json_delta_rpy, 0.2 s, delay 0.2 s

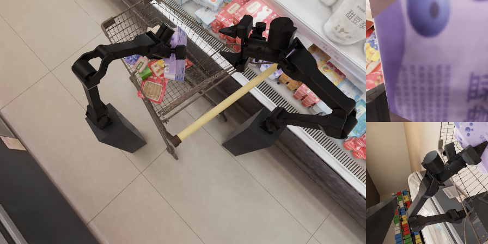R 203 -112 552, 41 85 -32, -28 -22 -94, 86. L 327 72 268, 35 -39 -85, -19 -92 35, 60. Camera -225 16 1149, 24 0 -97, 3 -100 1

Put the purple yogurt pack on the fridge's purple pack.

{"left": {"position": {"x": -0.7, "y": -8.1, "z": 17.5}, "rotation": {"roll": -5.5, "pitch": -0.5, "yaw": 4.0}, "grip": 0.56}}
